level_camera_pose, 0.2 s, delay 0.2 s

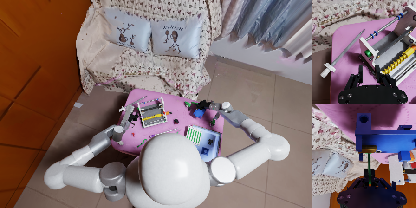R 310 1139 455, -57 71 40, -59 -2 -80, 4. L -177 1083 364, 26 64 73, 93 5 -37, 26. Camera 1262, -1 93 37, 100 2 0
R577785364443571540441498420004 L456771341526564573593505463026

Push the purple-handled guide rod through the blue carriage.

R565780363437571532453498412000 L460776335533567567587506451025
